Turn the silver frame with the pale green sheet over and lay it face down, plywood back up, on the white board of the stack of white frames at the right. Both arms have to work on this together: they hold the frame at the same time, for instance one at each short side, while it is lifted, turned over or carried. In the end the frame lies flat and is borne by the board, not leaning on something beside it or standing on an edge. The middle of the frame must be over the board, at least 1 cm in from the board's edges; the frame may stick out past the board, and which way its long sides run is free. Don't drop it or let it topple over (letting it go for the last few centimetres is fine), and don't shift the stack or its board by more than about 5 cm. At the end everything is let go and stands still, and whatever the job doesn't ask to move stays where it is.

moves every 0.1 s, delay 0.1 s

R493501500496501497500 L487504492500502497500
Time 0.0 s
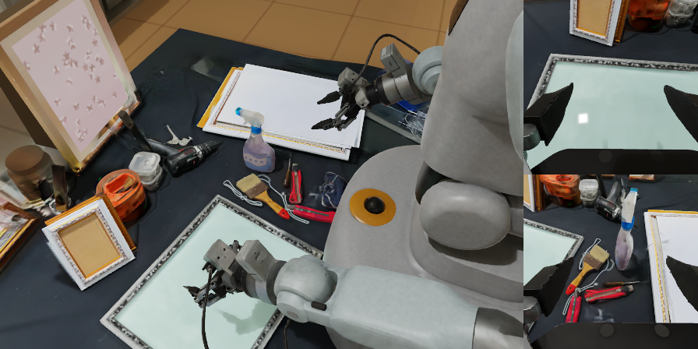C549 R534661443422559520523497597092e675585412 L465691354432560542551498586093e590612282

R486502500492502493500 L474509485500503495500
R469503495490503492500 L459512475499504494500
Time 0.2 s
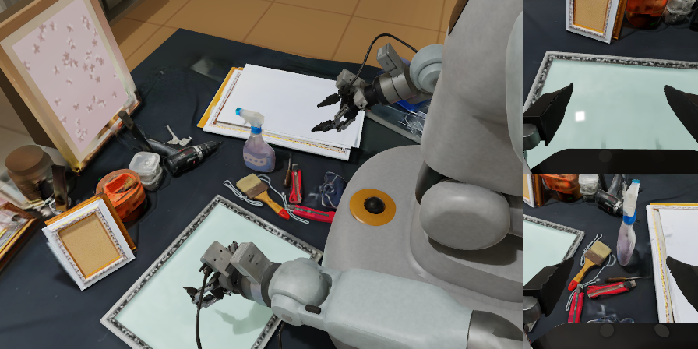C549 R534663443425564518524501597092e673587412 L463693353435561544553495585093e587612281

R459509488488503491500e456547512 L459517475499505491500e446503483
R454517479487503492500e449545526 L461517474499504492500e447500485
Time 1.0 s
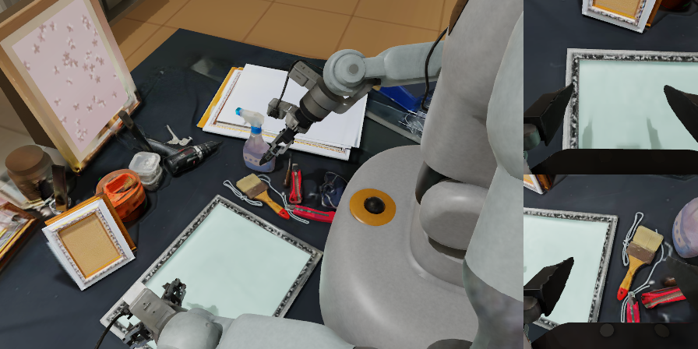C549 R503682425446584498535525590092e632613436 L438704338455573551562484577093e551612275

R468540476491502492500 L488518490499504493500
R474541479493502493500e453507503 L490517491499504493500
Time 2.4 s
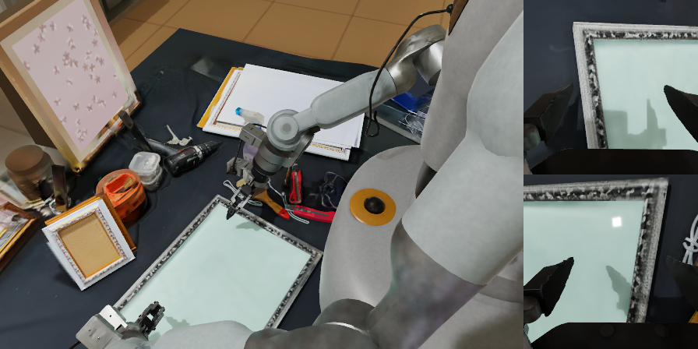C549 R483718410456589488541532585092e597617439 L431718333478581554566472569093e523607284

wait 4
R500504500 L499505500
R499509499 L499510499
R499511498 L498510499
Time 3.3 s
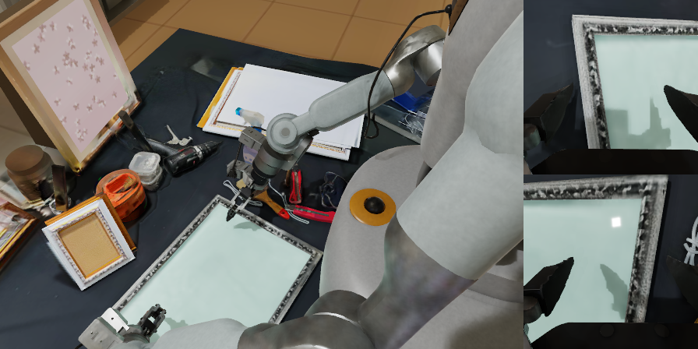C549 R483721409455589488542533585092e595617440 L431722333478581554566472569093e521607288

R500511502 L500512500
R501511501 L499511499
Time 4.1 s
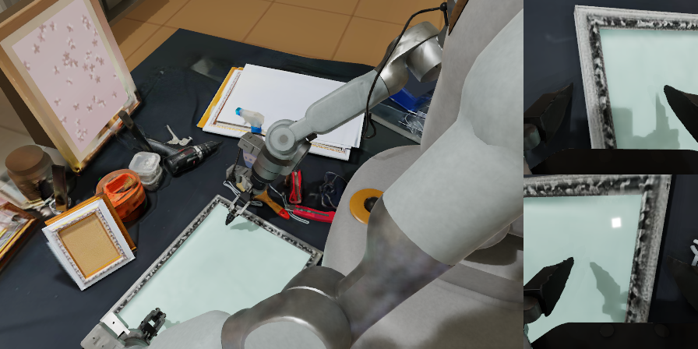C549 R482725411455589489541532585093e592616440 L430726333478581555566472569093e515605293

R500500500 L500500500
hold
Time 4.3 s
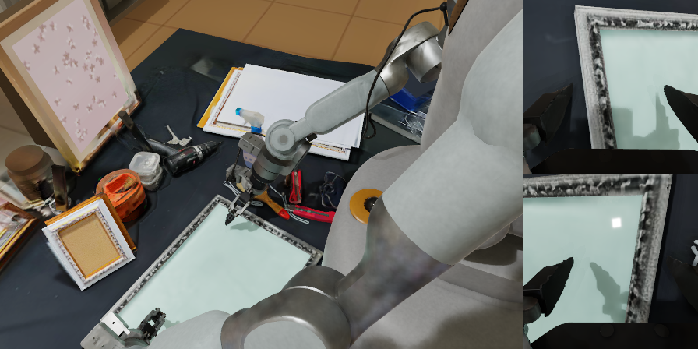C549 R482725410455589488541532585093e592616440 L430726333478581554566472569093e515605293

hold
hold
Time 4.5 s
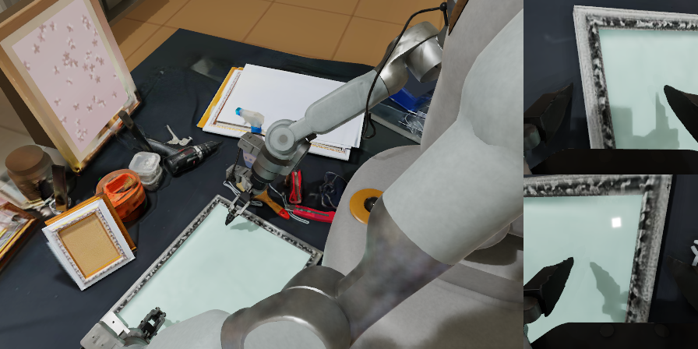C549 R482725410455589488541532585093e592616441 L430726333478581554566472569093e515605293

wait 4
R497499494 L504500504
R493498489 L508499508
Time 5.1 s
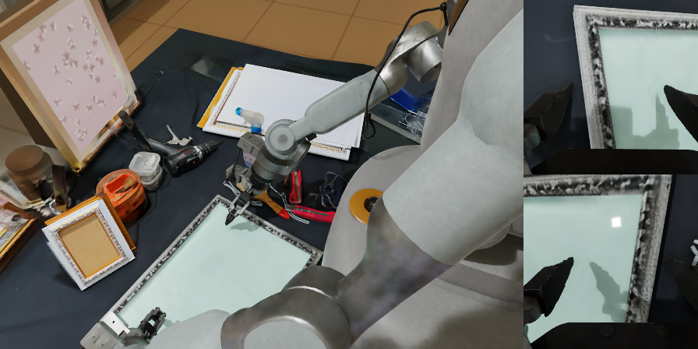C549 R482725410456589489541531585093e591616440 L431726334478581554566472570093e517606293

R490495483 L509499513
R488492483 L508500516
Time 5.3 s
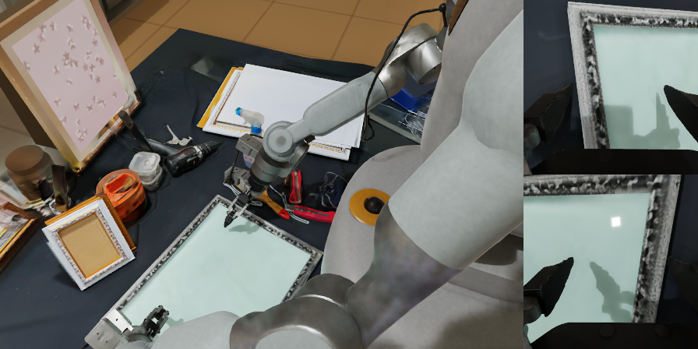C549 R481725409456589489542531585093e591616439 L432726334478582553566472570093e519607291

R487491481e489498500 L507500518
R485489477497499503500e488497501 L509500521
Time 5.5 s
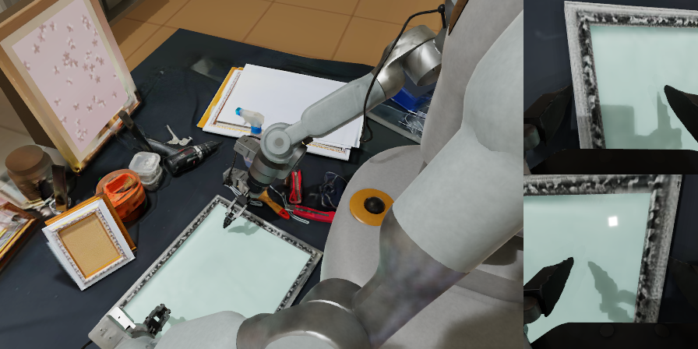C549 R481725408458590492544528586093e589616439 L432726335476582552566474571093e521608290

R486488477497498504500 L509499521503501499500
R487488478496498503500 L509499521504502499500
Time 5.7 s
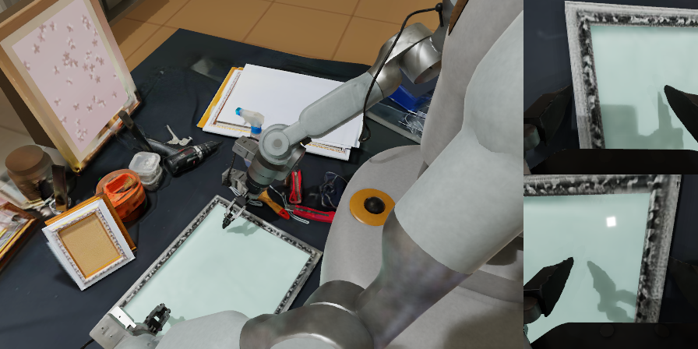C549 R481725408458590492543528586093e588616439 L432727335476583551565475572093e522608290

R487488478496498503500 L509499521504502499500
R487488478496499504500 L509499521504502498500
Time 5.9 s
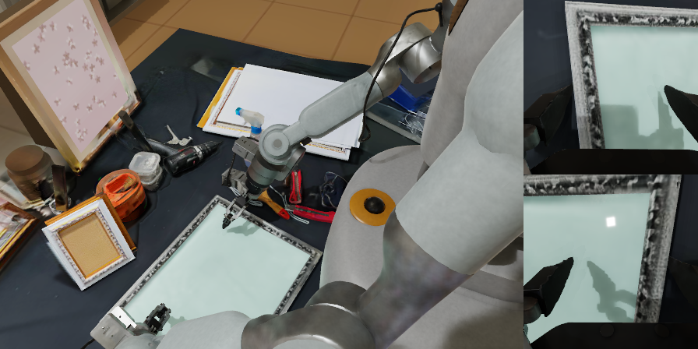C549 R481725408458590492543527586093e587616439 L432727335475583551565476572093e522608290

R487488478496499504500 L509499521504502498500
R488488478496498503500 L509499521504502498500
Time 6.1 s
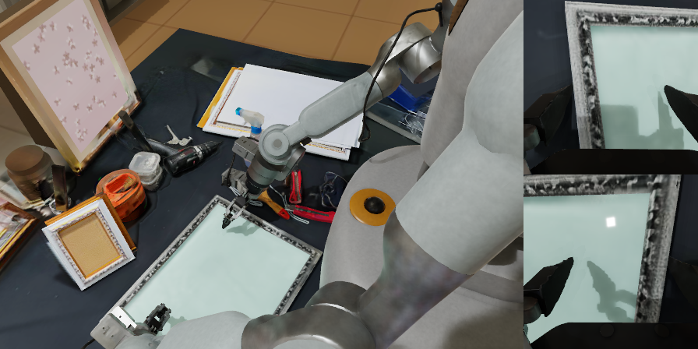C549 R480725408458590492544528586093e587616439 L432727335475583551565475572093e522608290

R488488478496498503500 L509499521504502498500
R488488478496498503500 L509499521504502499500
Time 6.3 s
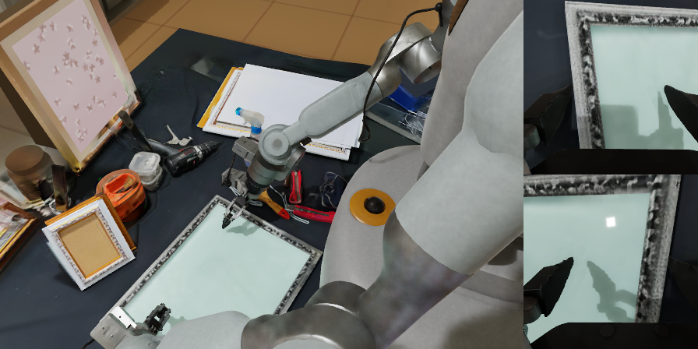C549 R481725408458590492543527586093e587616439 L432727335475583551565475572093e522608290

R486480475498498506500 L510492523506502501500
R484472473499498509500 L511484525507502504500
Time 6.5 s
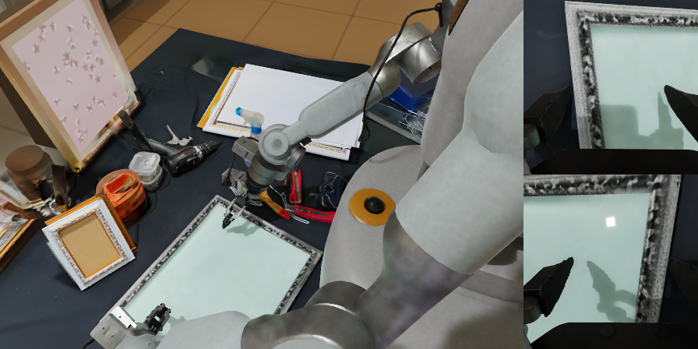C549 R481725409458590493543527586093e588616439 L432726335475582551565475572093e523608289

R481461471500497513500 L507473523509502507500
R480454472501496515500 L505466524511502510500
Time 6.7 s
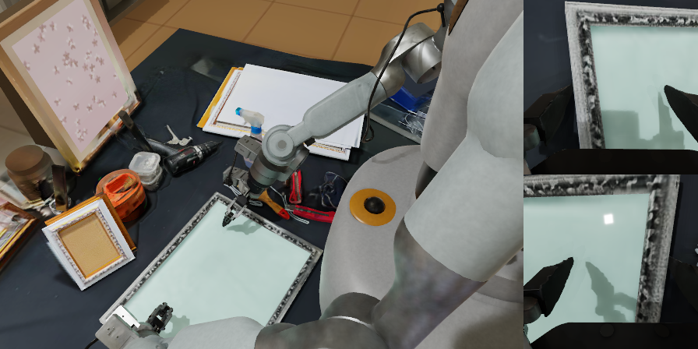C549 R480721409452588498542525587093e591616440 L433722335470579554566477571093e529610285

R478448473502495517500 L502461523512502512500
R477447474503495518500 L501458523513502513500
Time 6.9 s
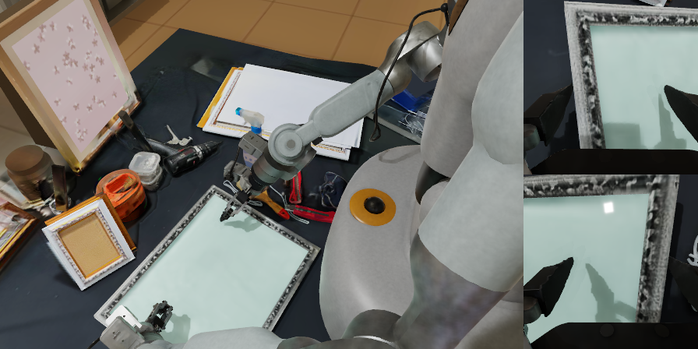C549 R478715410447585501539524589093e593616442 L432717335464574557567478571093e534610281

R475447474504494518500 L499457522513501514500
R474448474504493517500 L499459521512500514500
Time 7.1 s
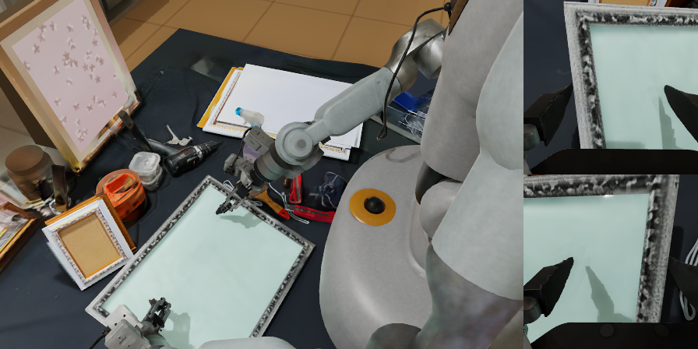C549 R475706411436577507534521592093e596615444 L429707335454564562569481570093e540611277

R473450476503492518500 L498460521512500514500
R472451477503492518500 L497461521512500514500
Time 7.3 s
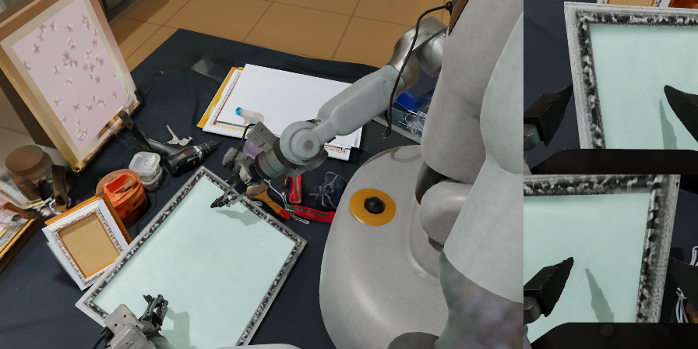C549 R472700411430571508531519593093e597615445 L428701335448557564569484571093e544611276

R471454479503491518500 L497464522511500514500
R469454479504491518500 L496464522511500514500
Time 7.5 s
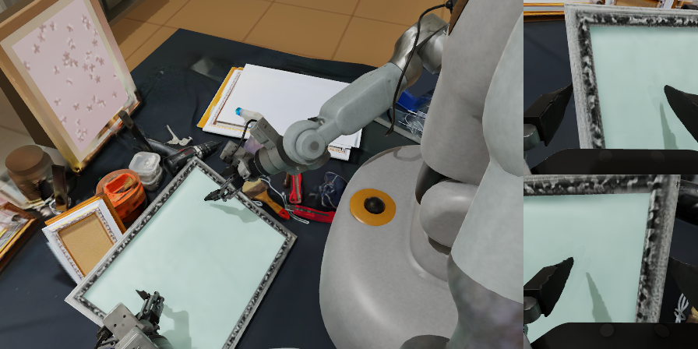C549 R466691413421561510524516596093e597614447 L425692335439544566568488572093e547612276

R469456480503491516500 L495465522510499513500
R469457480502490515500 L496467521509499513500
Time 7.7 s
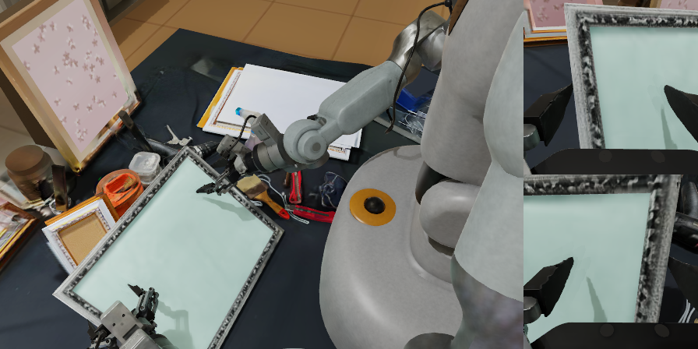C549 R462686413416554510521514597093e597613448 L422687335434537566567490573093e549613277

R469458482502490514500 L496467522507500511500
R470459482501491512500 L495468522506500509500
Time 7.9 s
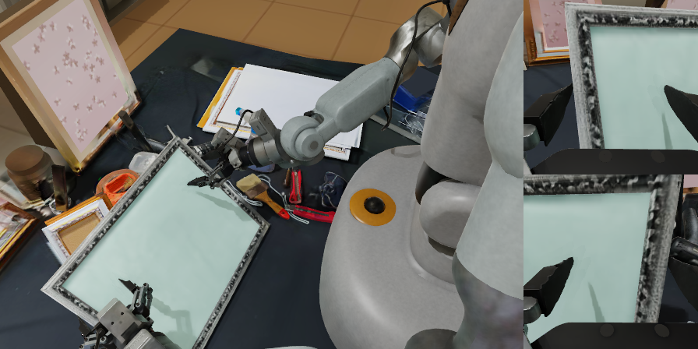C549 R456678415411545509515511598093e595612450 L419679335428526564565493576093e551614278

R472458481499491508500 L494464521504500506500
R472457482498491506500 L495464521503500502500
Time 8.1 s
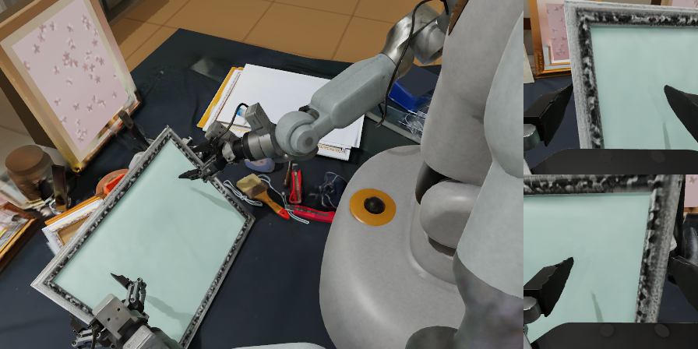C549 R452674416409542507512510599093e593611452 L417675335426523563563494577093e551614278

R488458478498492505500 L507465517502502502500
R505462473497494504500e511499504 L518467511502504502500
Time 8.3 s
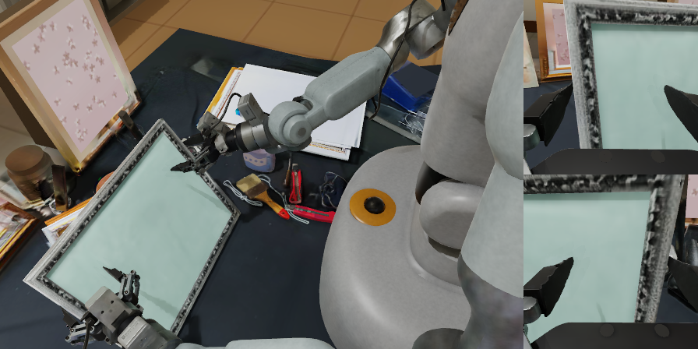C549 R448667418408539504509509599093e592610455 L415667335424522561561494579093e555613276

R522472467497495502500e522502501 L531479505502504500500
R530478466496496502500 L537484502501504500500
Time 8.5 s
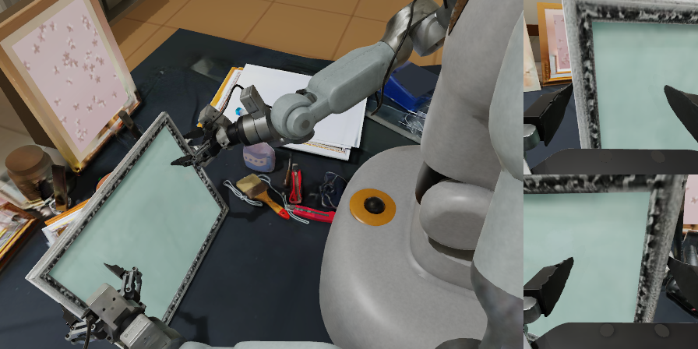C549 R451664416408540504508509599093e595609456 L419665334424522561562493579093e559612274

R533482467495496499500 L540488501499504494500
R535486467494496496500 L541491500497503488500
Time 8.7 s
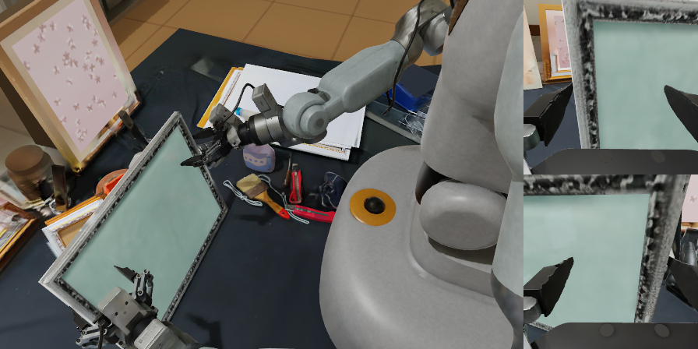C549 R457662413409540503508510599093e600609456 L426663331425524562562492578093e565610270

R536490467494496494500 L542494499495503486500
R537494468494496493500 L543497499495503486500
